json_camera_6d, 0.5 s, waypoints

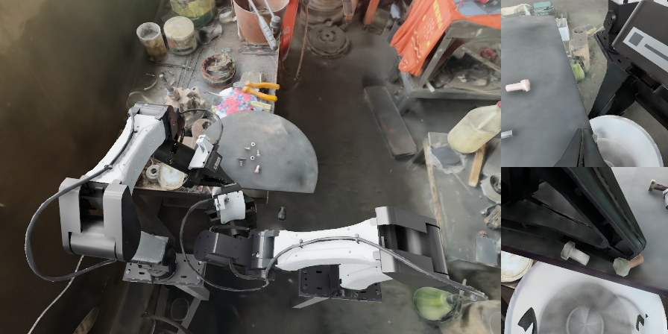R -58 74 744, -24 -64 73, 97 -22 12, 66. L -53 31 706, 86 45 26, -33 86 -39, 0. Camera 853, 1 -46 -89
{"right": {"position": [-0.058, 0.074, 0.744], "rotation": [-0.088, -0.734, -0.673, 0.967, -0.224, 0.118], "gripper": 0.066}, "left": {"position": [-0.053, 0.031, 0.706], "rotation": [0.400, -0.248, -0.882, -0.328, 0.860, -0.391], "gripper": 0.000}}

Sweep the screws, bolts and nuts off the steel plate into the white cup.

{"right": {"position": [-0.058, 0.074, 0.744], "rotation": [-0.086, -0.732, -0.676, 0.969, -0.220, 0.115], "gripper": 0.059}, "left": {"position": [-0.054, -0.009, 0.714], "rotation": [0.437, -0.247, -0.865, -0.318, 0.857, -0.405], "gripper": 0.000}}
